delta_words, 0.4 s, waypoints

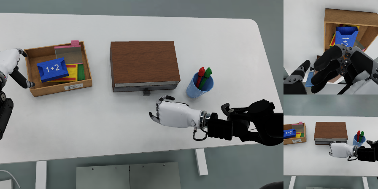R 218 811 254, -3 97 25, -99 0 -11, 89, tips -44 100 190, -36 202 197, -49 123 148, -68 130 138, -87 137 128. L -222 743 337, 54 82 19, -34 1 94, 89, tips 34 89 187, 33 208 192, 43 125 148, 65 130 140, 85 134 133. Camera 911, 15 92 35, 99 -17 0

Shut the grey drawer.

R near 1 tipaway 0 open 5t500500500i500500500l500500500 L right 59 down 55 near 24 tipnear 7 cw 7 tipleft 7 open 5i500500500
